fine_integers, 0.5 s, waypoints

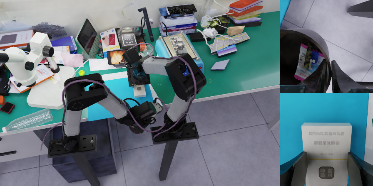R 267 -100 51, 47 1 -88, 1 -100 0, 50. L 78 -102 -45, 30 -46 -84, -87 -50 -3, 6. Camera -451 -8 1037, 56 -8 -83, -14 -99 0
26669,-10011,5084,-30399,-197,-7676,5017,7786,-10160,-4484,24065,-14017,7379,620

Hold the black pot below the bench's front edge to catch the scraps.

26694,-10005,2931,-30289,-165,-7971,3966,4221,-6024,-4561,24086,-13994,7259,0
